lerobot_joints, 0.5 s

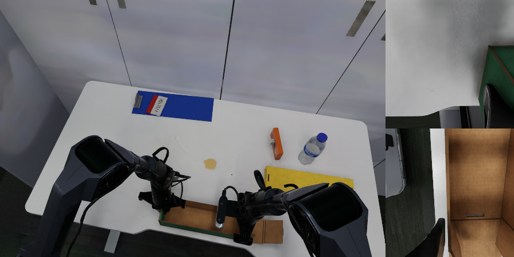R joints 33 125 -49 8 13 -65, 247 -123 62, 2 8 -100, 100 1 2, 96. L joints -33 133 -61 -8 31 -26, 240 126 39, -20 0 -98, 1 -100 0, 8. Camera 17 -16 958, 51 10 -85, 19 -98 0
{"right_j1.pos": 33.5, "right_j2.pos": 125.4, "right_j3.pos": -49.1, "right_j4.pos": 8.5, "right_j5.pos": 12.7, "right_j6.pos": -64.8, "right_grip.pos": 96, "left_j1.pos": -32.9, "left_j2.pos": 133.4, "left_j3.pos": -60.9, "left_j4.pos": -7.7, "left_j5.pos": 30.6, "left_j6.pos": -26.0, "left_grip.pos": 8}

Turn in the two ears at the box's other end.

{"right_j1.pos": 28.2, "right_j2.pos": 125.8, "right_j3.pos": -44.9, "right_j4.pos": -5.0, "right_j5.pos": 11.4, "right_j6.pos": -56.7, "right_grip.pos": 78, "left_j1.pos": -32.9, "left_j2.pos": 133.4, "left_j3.pos": -60.9, "left_j4.pos": -7.7, "left_j5.pos": 30.6, "left_j6.pos": -26.0, "left_grip.pos": 0}
